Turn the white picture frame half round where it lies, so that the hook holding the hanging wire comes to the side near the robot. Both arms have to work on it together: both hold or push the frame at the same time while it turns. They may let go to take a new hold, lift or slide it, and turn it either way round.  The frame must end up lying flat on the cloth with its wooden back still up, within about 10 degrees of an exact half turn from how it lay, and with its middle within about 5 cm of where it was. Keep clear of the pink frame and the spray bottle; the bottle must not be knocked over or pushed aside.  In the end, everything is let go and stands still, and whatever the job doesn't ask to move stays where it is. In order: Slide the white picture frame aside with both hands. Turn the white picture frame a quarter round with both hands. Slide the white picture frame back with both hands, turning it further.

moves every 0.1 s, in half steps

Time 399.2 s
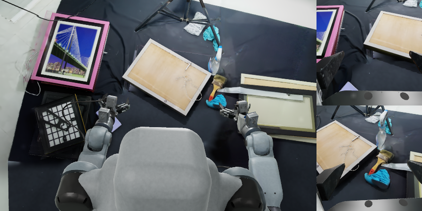C573 R590811354482558579598503521101e602749206 L457813360516556581598500481101e429761210

R494504500498502502500 L502504508498500498500
R486506500496502502500 L502508514496498498500
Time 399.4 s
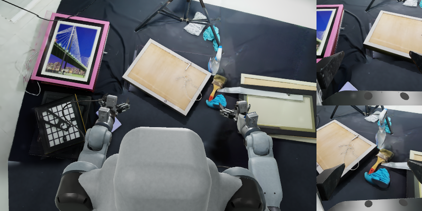C573 R590812354482559579598503520101e602749206 L457813360516557581598500481101e429761210

R462516501490504508500 L505518538492496494500
R446524503486508512500 L509528558488496490500e485528576
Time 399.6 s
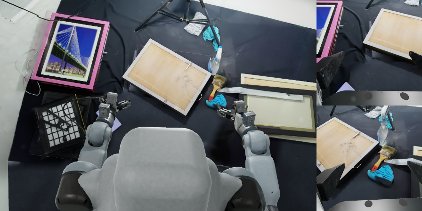C573 R586815354482562576598507517101e600751207 L458816365517560579598495483101e430764216

R450518505488506510500 L509522554490496492500e471520572
R452518505488506510500e500512520 L505526550490496494500
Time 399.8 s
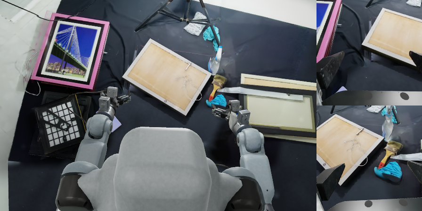C573 R581817354482565573598512514101e598754209 L459818371517562577598492485101e428766224

R450526505486508510500e500514526 L513536554488496490500
R446528501486504510500 L509532556488496490500e493516574
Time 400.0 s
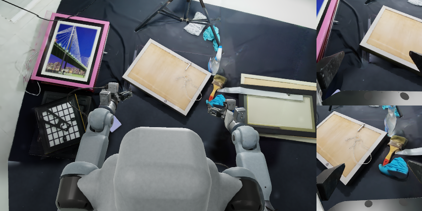C573 R578820354482568571598514511101e598755211 L459820375518564575598489486101e429768229

R448528503486506512500 L509534556488496490500e483510578
R450534503486508510500 L503540558488496494500
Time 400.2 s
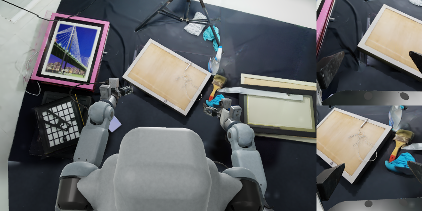C573 R572823354481571568598519508101e595757213 L460823380520566572598484488101e427769237

R450536503486508510500e500514530 L507540554488496492500
R450538501486508512500e509510534 L507540554488496490500e493502576
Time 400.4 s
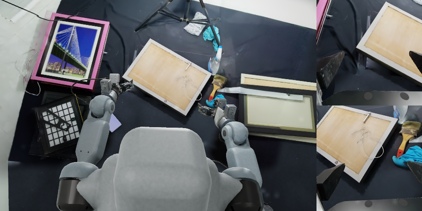C573 R566827355480574564597524502101e593760217 L462828387521569569597479491101e428771246

R454542501484506508500 L509544556486496490500e485496584
R450544501484506510500 L501544556488496494500
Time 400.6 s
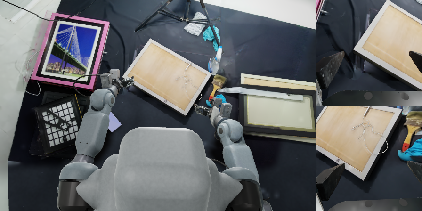C573 R561832355479577560596528498101e593761220 L462832393523571567597475494101e427770254

R452542503486506510500 L505546554488496492500
R454546501484506510500e505510540 L507550554486496492500e499488582
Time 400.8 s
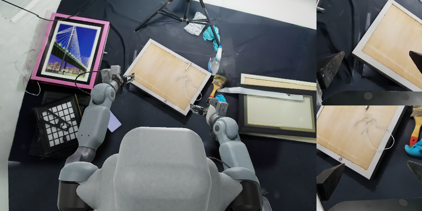C573 R556836355477580556595531494101e593763224 L463837399524573564596471496101e428770262

R454548501484506510500e501512540 L507550554486496492500e491482586
R460546503486506508500 L499550552488496494500
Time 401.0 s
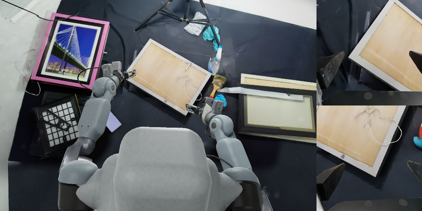C573 R552839355476581553594534491101e593764227 L464840403526575561595469498101e428769269

R462544501488506508500 L501548544490496494500
R466538499490506508500 L503540538490496494500
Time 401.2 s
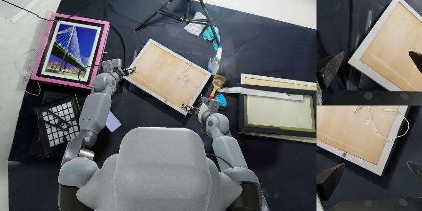C573 R547845355474583550592537487101e590766231 L464846409527576559594466501101e429767277

R476532500490504506500e514500530 L504534530492498494500e491476558
R484520500494502502500e534492531 L502520520e477476542
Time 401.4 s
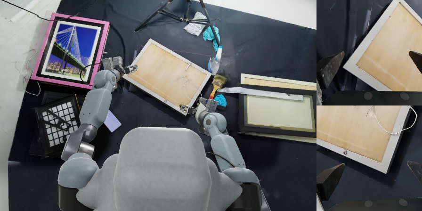C573 R545847355473584547591538484101e590766233 L466848412529577557593463503101e429765283

R494516502496500500500 L494522512496500502500
R486518500496502502500 L500520512496500500500
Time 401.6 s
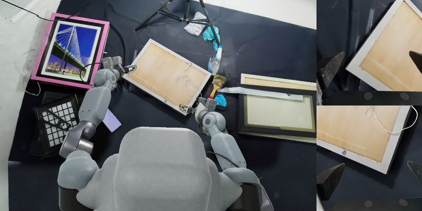C573 R544849355473584546591538483101e592766235 L465850413528578556593464503101e428763286

R488516502496502502500 L502514514496498498500
R488512500e532488527 L500512512e492484528
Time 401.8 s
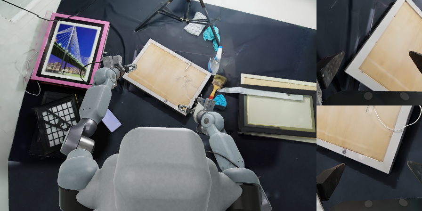C573 R542850355472585546590539482101e592766237 L466851415529578556593462505101e429762288

R494510502496502502500e544484531 L502512510498500498500e488482528
R498514500 L496514510496502500500
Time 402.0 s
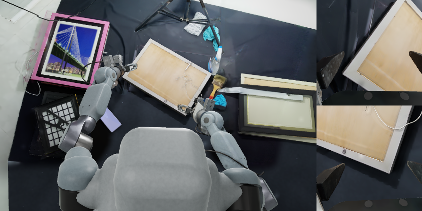C573 R542851355472585545590539481101e596764239 L466852416529578555592462504101e428761290

R494510500 L498510508
R494508498498500502500e526488520 L500508506
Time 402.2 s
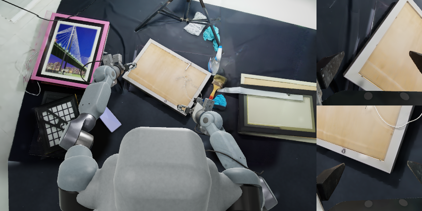C573 R541852355472585544590540481101e597764241 L465853417530579554592462505101e428759293

R494506502e534484529 L502508504
R504506502 L502506502e492490512
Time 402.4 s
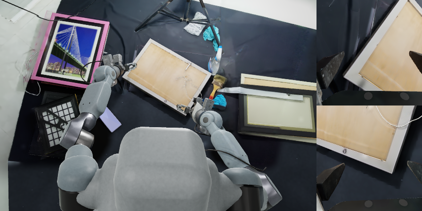C573 R540852356471585544590540481101e600763243 L466853417530578554592461505101e428759293

Le490492508
L496502500
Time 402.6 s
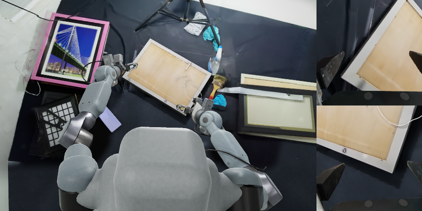C573 R540853355471585544590540481101e600762243 L466854417530578554592461505101e428758294

L494502502
L496500502
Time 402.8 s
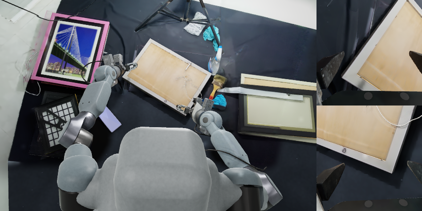C573 R540853355471585544590540481101e600762243 L466854417530579554592461505101e428758294

hold
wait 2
R500514504 L498514504500496500500
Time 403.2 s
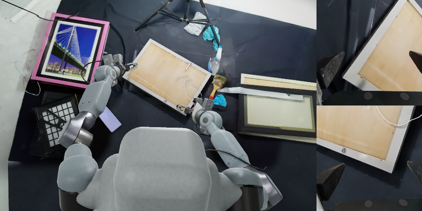C573 R541853355471585544590540481101e600762243 L465854418529579554592462505101e428758295

R500528506 L500530508500494500500
R494550506 L510554500500494500500
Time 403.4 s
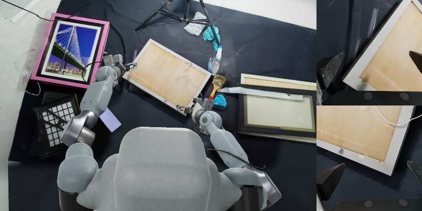C573 R540857356471585544590540481101e599763245 L466857419528578556592462507101e431758296

R488566508e489506538 L514568492
R490552504e499500536 L510554486
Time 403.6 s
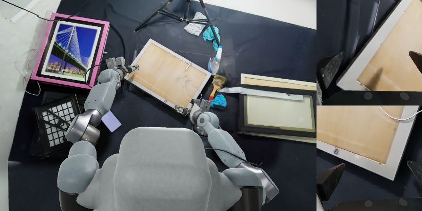C573 R539863357471585544589540481101e598764248 L468864418528578556592462508101e435758298

R488522504 L510526482
R478502510 L520506484
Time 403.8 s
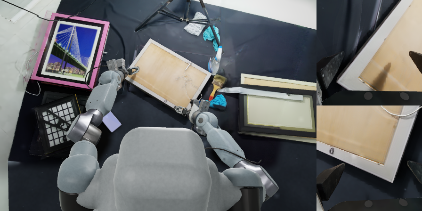C573 R538864358472585544590540481101e598764250 L468865417527579556592462508101e436758298

R466494509 L530504482
R468494505 L530504482e494506490
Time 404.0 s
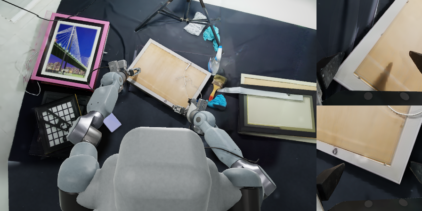C573 R536864358473586543590539480102e596764251 L469866416526578556592463509101e435759297

R470494498e502498512 L522502476498506496500e480502490
R466494489e506496508 L521502464496514498500
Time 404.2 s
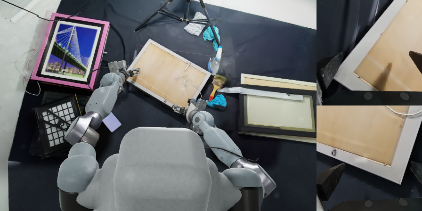C573 R536865358474586544590538479102e597764251 L469866414527579555593463507101e432759296

R454492471 L511502444494524496500
R445490455 L505502428494532494500
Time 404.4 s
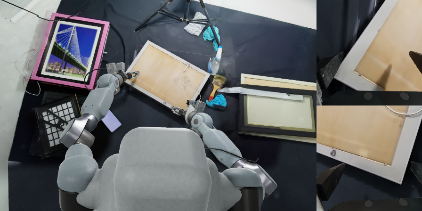C573 R534865355475586544590537479102e597764250 L467865409532579552593463500102e427759293

R445490459500498506500 L503504436494526494500
R443488457 L501506438494520496500
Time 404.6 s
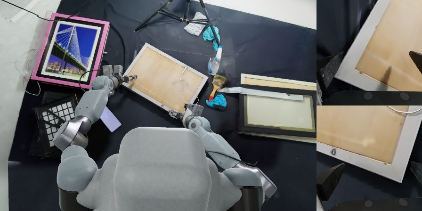C573 R531865351475586543590537479102e597764247 L465865404536580548592462493102e422758291

R437488447 L493506432496518496500
R433488445502498506500 L491506436496514496500
